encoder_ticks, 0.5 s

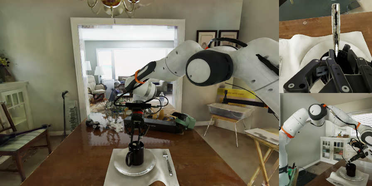R joints -4 43 -15 -80 39 83 31, 591 -11 145, -37 62 -69, 86 52 0, 33. Camera 197 445 514, 61 -77 -20, -78 -62 -1
2003,2533,1879,1142,2487,2995,2397,33

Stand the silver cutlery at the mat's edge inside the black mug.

2000,2524,1874,1158,2476,2979,2403,32
